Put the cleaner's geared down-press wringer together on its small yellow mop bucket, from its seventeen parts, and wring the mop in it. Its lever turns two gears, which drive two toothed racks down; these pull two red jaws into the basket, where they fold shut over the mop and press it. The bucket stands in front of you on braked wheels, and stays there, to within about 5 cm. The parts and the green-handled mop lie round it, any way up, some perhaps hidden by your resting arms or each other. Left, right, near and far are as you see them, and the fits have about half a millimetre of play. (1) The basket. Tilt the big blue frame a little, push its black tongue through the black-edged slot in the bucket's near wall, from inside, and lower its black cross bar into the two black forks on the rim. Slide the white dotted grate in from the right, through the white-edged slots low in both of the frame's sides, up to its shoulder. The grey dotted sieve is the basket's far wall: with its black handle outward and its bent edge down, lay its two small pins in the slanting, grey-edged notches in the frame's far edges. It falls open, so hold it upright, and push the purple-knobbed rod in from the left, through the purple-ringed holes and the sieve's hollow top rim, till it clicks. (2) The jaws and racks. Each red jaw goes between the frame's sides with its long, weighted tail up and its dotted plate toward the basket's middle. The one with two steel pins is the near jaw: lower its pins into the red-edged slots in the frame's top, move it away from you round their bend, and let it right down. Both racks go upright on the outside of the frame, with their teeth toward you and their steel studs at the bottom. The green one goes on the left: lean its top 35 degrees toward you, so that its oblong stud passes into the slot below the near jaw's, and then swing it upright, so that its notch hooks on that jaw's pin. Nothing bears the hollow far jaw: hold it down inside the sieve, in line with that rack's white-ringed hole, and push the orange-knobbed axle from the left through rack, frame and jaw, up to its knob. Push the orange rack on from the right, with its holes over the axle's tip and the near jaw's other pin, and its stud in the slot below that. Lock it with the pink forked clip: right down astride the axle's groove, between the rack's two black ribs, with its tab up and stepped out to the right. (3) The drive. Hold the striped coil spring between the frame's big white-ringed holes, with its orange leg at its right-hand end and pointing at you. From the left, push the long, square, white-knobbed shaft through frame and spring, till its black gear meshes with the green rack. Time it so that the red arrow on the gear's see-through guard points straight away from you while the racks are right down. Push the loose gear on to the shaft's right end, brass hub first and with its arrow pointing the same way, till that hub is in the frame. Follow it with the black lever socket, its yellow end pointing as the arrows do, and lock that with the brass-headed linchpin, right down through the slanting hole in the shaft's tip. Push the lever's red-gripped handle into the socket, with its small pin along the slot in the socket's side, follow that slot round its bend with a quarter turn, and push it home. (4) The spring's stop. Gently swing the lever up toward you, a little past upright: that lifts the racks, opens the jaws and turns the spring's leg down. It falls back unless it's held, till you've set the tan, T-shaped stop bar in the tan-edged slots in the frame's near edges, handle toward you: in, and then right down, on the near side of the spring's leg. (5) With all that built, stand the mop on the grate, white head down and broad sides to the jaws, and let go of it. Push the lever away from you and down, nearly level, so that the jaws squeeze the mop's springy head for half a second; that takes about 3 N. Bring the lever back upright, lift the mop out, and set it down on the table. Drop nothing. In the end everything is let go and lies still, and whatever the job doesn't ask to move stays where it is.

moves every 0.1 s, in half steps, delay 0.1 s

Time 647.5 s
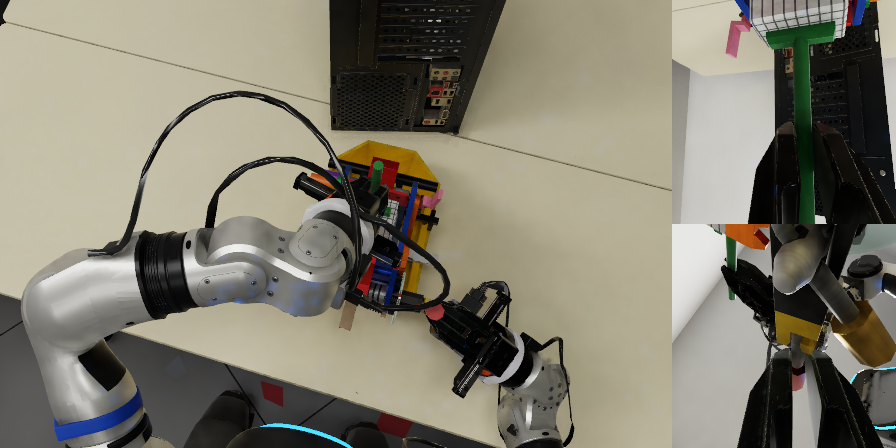C570 R523673291428440535442526423007e556693235 L509661319536563568412500547009e448635284

L502546499
L502542499
L501528498
L501522498
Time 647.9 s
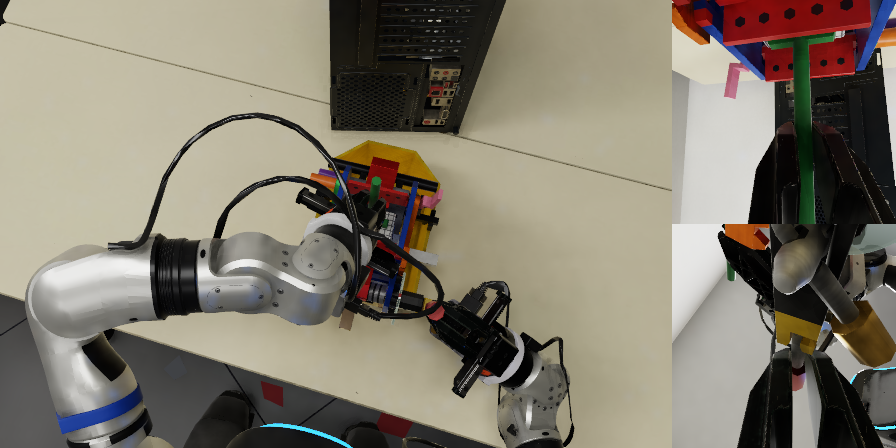C570 R523673291428440535442526423007e556693235 L509670319536564568412500547009e447638286

L501520498
L502520499
L502516499
L502512499
